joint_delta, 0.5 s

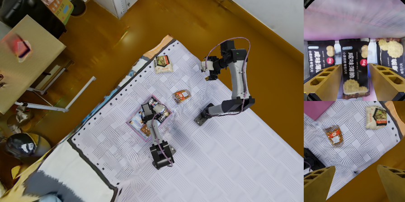R joints -42 94 96 -91 -20 -94, 252 -377 234, 26 24 -94, 78 -62 6, 93. L joints -25 107 60 -31 22 61, 297 27 17, 2 -42 -91, -100 -4 0, 58. Camera 281 84 1085, 9 -8 -99, -70 -71 0

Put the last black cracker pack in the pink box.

R500500500500500500501 L505469551409499504501
